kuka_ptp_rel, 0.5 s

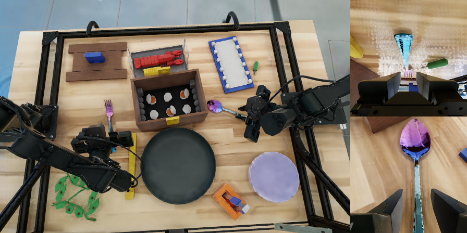R joints 22 56 12 -16 29 37, -2 -243 33, 28 58 -76, 91 -42 1, 29. L joints -28 118 64 -72 -37 -142, -39 224 35, 76 6 -65, -9 100 -2, 27. Camera -201 -3 748, 27 -1 -96, -5 -100 0

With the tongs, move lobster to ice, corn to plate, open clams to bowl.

R: PTP_REL {A1 17.34, A2 3.80, A3 11.29, A4 -5.83, A5 -0.78, A6 -2.75}
R: GRIP(39.4)
L: PTP_REL {A1 -9.22, A2 -34.61, A3 -25.33, A4 15.25, A5 3.93, A6 32.06}
L: GRIP(27.9)
